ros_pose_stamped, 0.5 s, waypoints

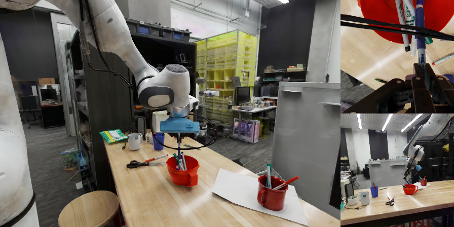R 561 -58 169, 41 20 -89, -44 90 0, 9. Camera -44 -406 432, 82 54 -20, 54 -84 -1
pose: {position: {x: 0.5614, y: -0.0579, z: 0.1691}, orientation: {x: -0.221, y: 0.947, z: 0.054, w: 0.229}}
gripper: {position: 0.0086}

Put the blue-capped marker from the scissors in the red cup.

pose: {position: {x: 0.5510, y: -0.0630, z: 0.1356}, orientation: {x: -0.220, y: 0.945, z: 0.056, w: 0.235}}
gripper: {position: 0.0001}
